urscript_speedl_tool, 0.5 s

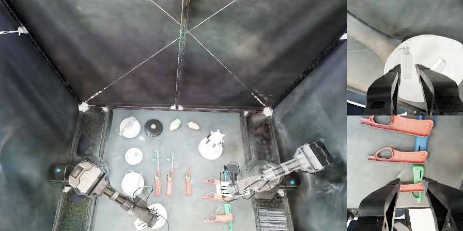R 297 1132 110, 0 100 0, 100 0 -1, 31. L -74 1242 -1, 0 100 0, 84 0 54, 22. Camera 1264, 3 91 42, 100 -3 0

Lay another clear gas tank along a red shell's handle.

speedl(in_tool([0.000, 0.000, 0.000, 0.00, 0.00, 0.00]), a=5) # right
rq_move(128) # right
speedl(in_tool([0.004, 0.001, -0.043, 0.00, 0.00, -0.01]), a=5) # left
rq_move(249) # left
